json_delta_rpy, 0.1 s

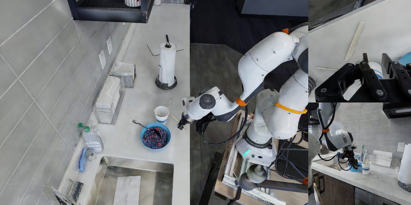R 396 94 259, 32 -19 -93, 9 98 -17, 32. Camera 245 708 1157, 31 -58 -76, -88 -47 0

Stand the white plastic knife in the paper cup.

{"arm": {"position": {"x": -0.3, "y": -8.5, "z": -0.7}, "rotation": {"roll": 1.2, "pitch": -0.6, "yaw": -3.1}}}
